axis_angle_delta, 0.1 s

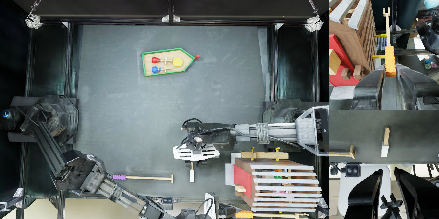R -157 -96 87, -55 -3 -83, 8 -100 -2, 18. L -284 -226 184, 2 -96 -28, -100 -2 -2, 16. Camera -6 -1 870, 7 2 -100, 2 -100 -2

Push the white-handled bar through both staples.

right position: 0.4 0.1 -0.3; rotation: -0.37 0.15 -0.92 2.6; gripper: 1.9
left position: 0.6 -1.2 1.0; rotation: -0.60 0.78 0.17 1.2; gripper: 0.0
